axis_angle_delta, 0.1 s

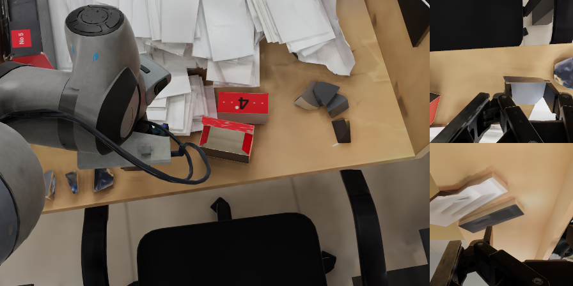R 353 -506 403, 51 -1 -86, -1 100 -2, 87. L 262 140 55, -23 8 -97, 4 100 8, 42. Camera 6 -11 861, 32 0 -95, -13 -99 -5

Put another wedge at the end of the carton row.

right gripper: 8.8
left position: -1.4 0.9 -1.9; rotation: -0.21 0.50 -0.84 1.7; gripper: 0.2
